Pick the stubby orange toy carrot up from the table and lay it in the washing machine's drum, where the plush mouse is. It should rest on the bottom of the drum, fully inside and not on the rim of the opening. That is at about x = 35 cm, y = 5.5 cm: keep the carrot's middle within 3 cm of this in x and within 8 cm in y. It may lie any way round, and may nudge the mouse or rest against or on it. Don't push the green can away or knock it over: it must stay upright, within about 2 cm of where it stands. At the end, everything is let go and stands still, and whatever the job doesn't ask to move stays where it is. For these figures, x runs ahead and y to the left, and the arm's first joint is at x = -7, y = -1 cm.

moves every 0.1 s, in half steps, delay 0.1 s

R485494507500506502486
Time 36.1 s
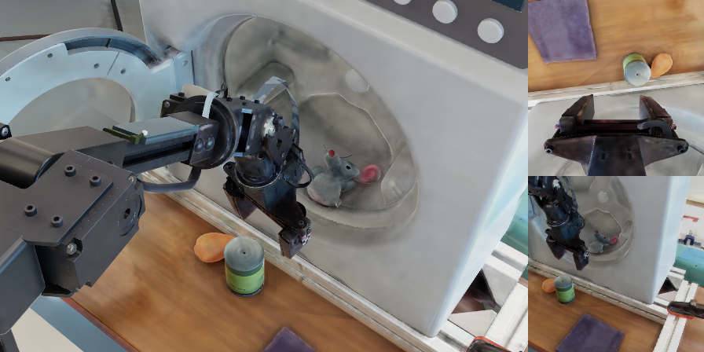C551 R503640343512599510430501571056

R475484519504512499487
R456496528506522501493
R442510537507528503500
R462508527504514499500
R468514526506514499500
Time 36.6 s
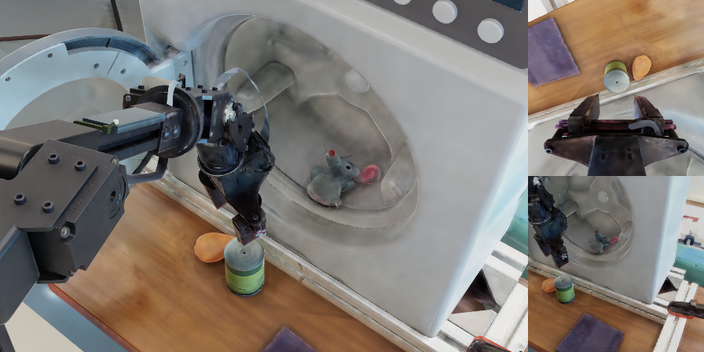C551 R492640347510599510446497584043

R465528529507530503500
R461544530507530503500
R469546528506526501500
R480532522504516501500
R491526518502510502500
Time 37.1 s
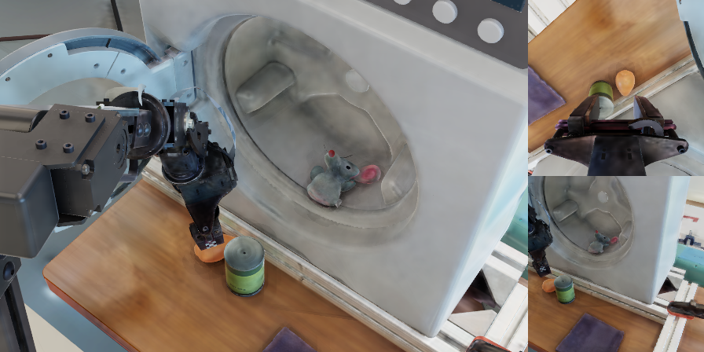C551 R484650350510599510471494596043

R497526519504508499500
R499526516504506499500
R498524513504504499500
R499516516504504499500
R501514514504504499500
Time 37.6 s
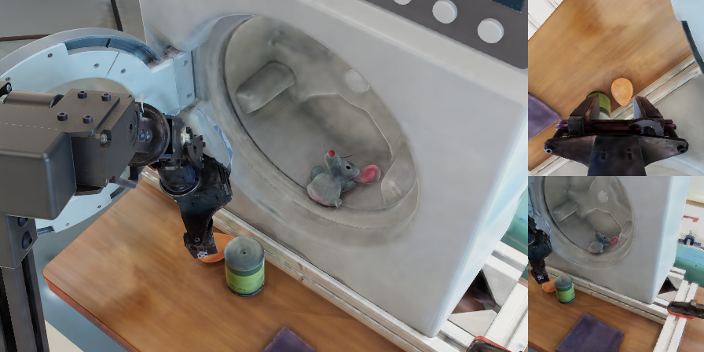C551 R484656352511599510479492597043

R501514514
R501512514504502499500
R501512514504504499500
R500508512
R500502512
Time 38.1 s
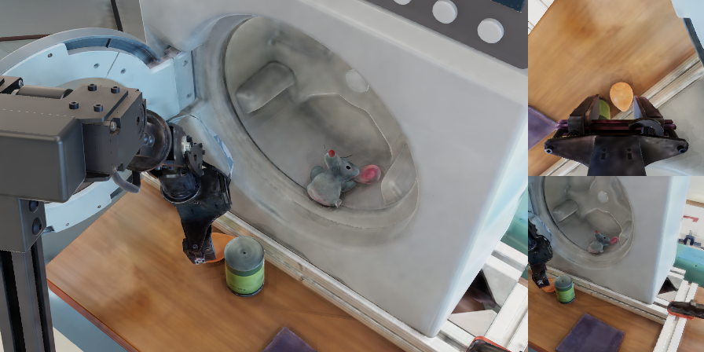C551 R483659353511599510483492598043

R500500512
R502498512
R502498510
R501500508
R499500506
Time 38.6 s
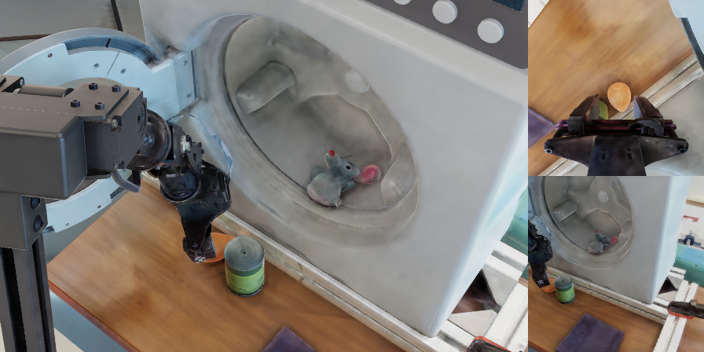C551 R484659354511599511482491598043

hold
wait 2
R503518504
R505532503
R504534501
R506528501
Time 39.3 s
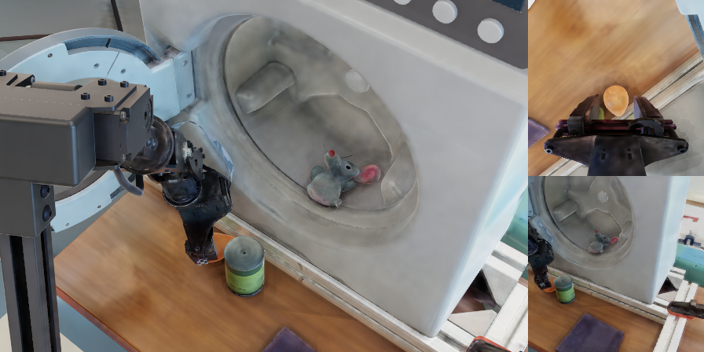C551 R484664355511599512481490598043

R507520503
R506518501
R506516501
R508514501
R506514501
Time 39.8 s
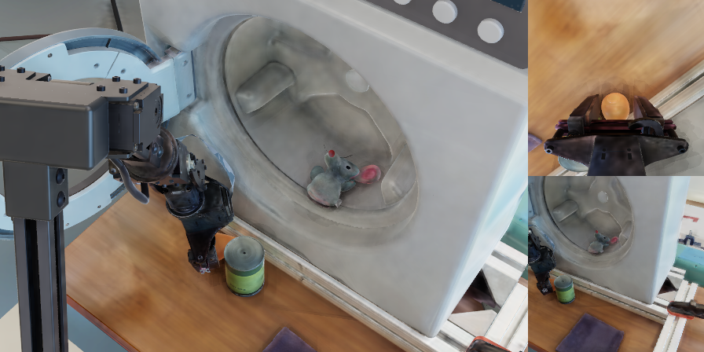C551 R484668356511599512480490598043

R506514501
R504510499
R506502499
R504498499
R504498499
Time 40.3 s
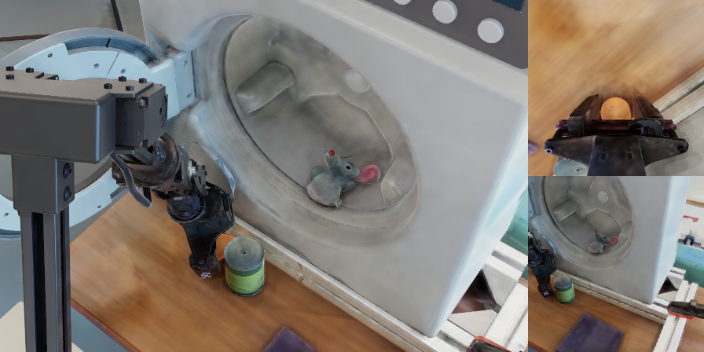C551 R484670356511599512480490598043

hold
R506500499
hold
R502500500500500500468
R500500500500500500468
R502498500500500500480
R502500500500500500480
R500500500500500500480
R499480496
R497460494
R500430490504492497490
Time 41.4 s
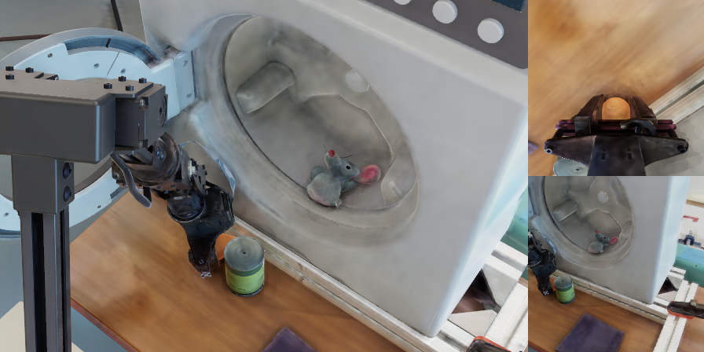C551 R484668357512599513480490597033

R506404489507482493490
R510408488510474490490
R515422491512470490490
R521436490512470490490
R525442493512470488490
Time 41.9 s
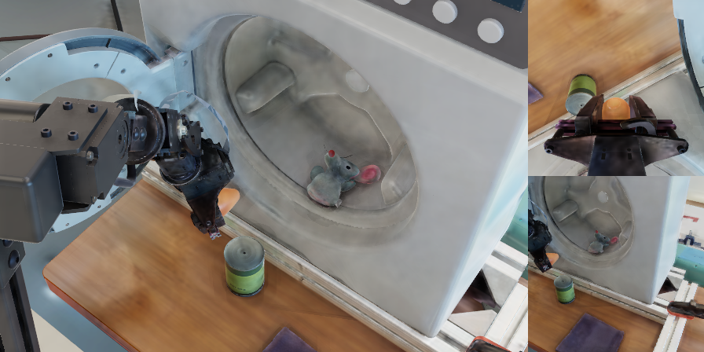C551 R487647355516596525454485587033

R530448497512472488490
R533452500512470490490
R540458505512470490490
R544464508514472487490
R550474519514472489490
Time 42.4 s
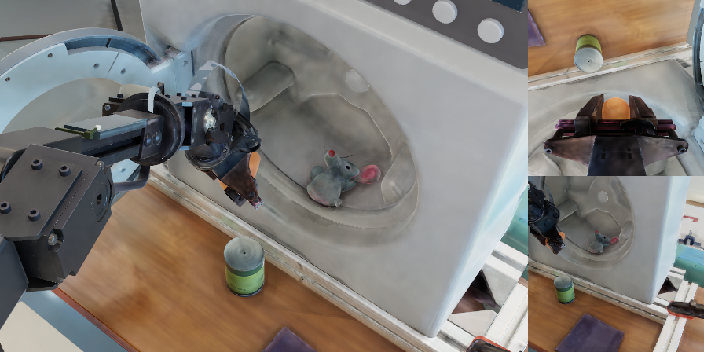C551 R495636356516591538427484567033

R551486525512472490490
R556500537514474487490
R550514538510476490490
R531518525503486495490
R522518520504494497490
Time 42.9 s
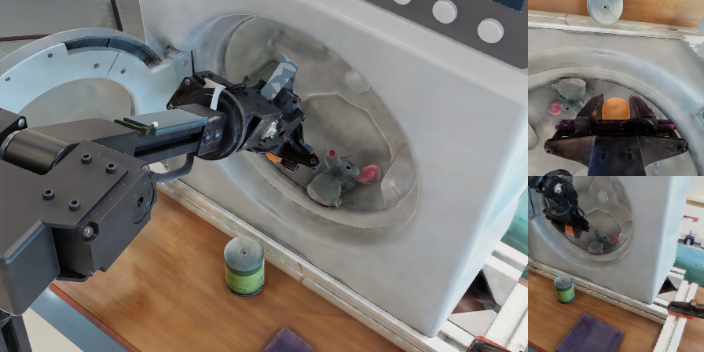C551 R506635364512585551412486545032

R516522523504494499490
R516522519
R515518516502498498490
R511516514
R510512510500500500490
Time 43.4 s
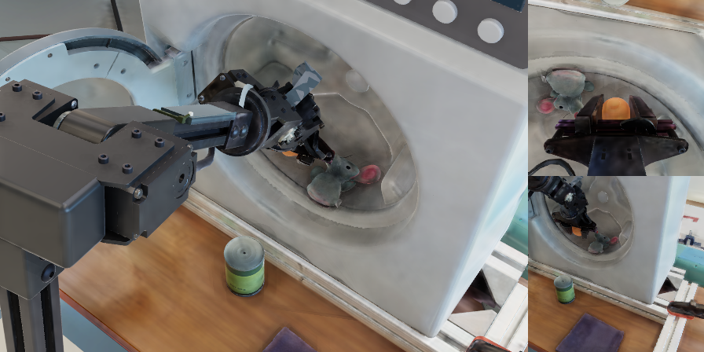C551 R508639369511583554409486540033

R510510510500498500490
R508510511
R508510509502498500490
R507510507
R505506503
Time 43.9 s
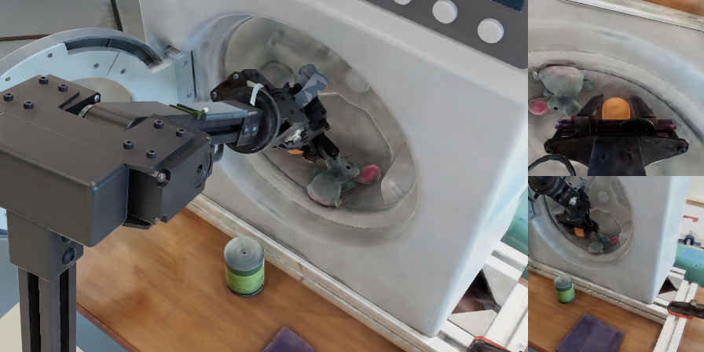C551 R510641372510583555408487537032

R506502501
hold
hold
hold
hold
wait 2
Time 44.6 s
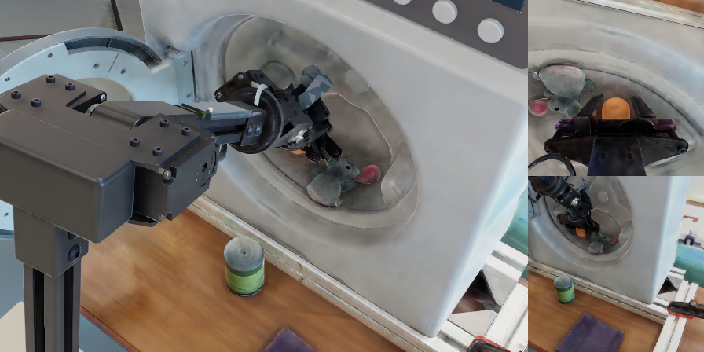C551 R510641372510583555408486538032

R498502498500500500514
R500502500500500500511
R500500500500500500508
hold
hold
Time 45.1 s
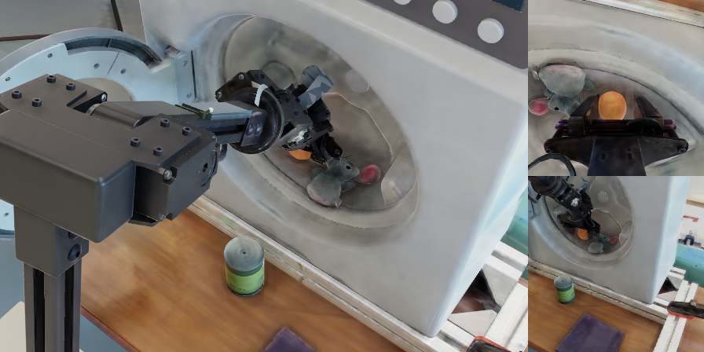C551 R510641372511583555409486538042

hold
R498486490
R494474481
R484446458
R476420437
R466410427
R457412422
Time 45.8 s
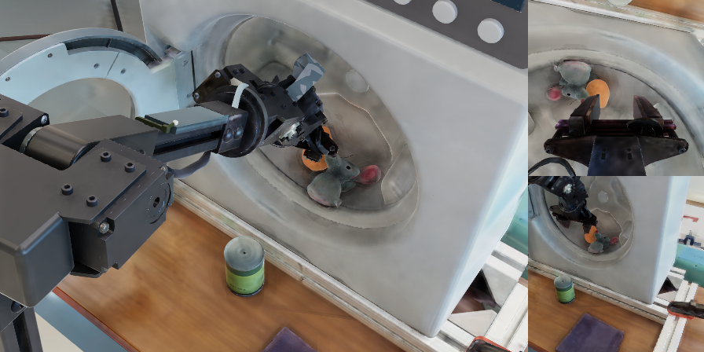C551 R506628362511582556409486538042

R471450452
R491482485
R497500496
R495504497
R497504496
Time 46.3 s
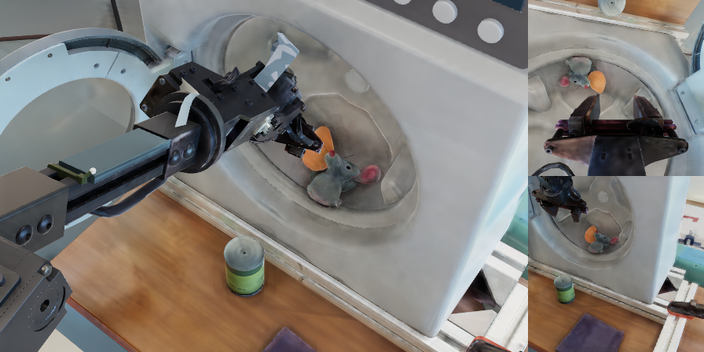C551 R503620356512580558408487538042

R497502496
hold
hold
hold
hold
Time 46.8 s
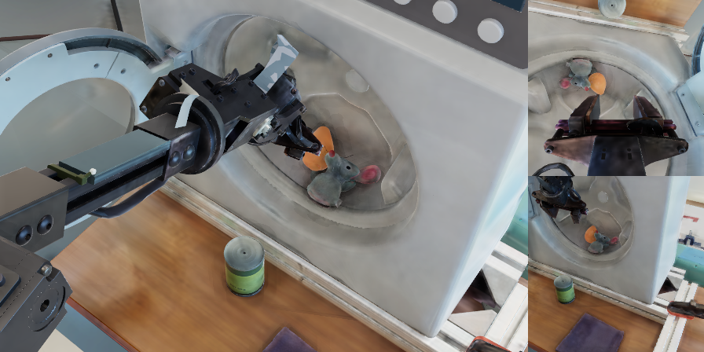C551 R503620356512581557408487538042

hold
hold
hold
hold
hold
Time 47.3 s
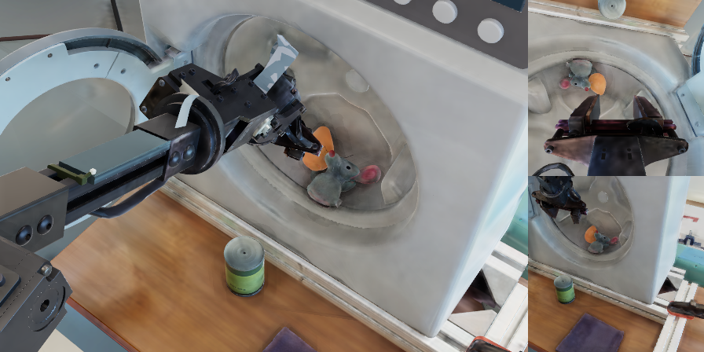C551 R503620356512581557408487538042

hold
hold
hold
hold
hold
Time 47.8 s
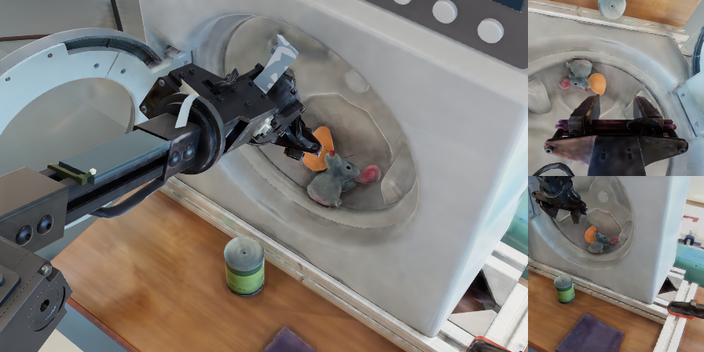C551 R503620356512581557409487538042

done
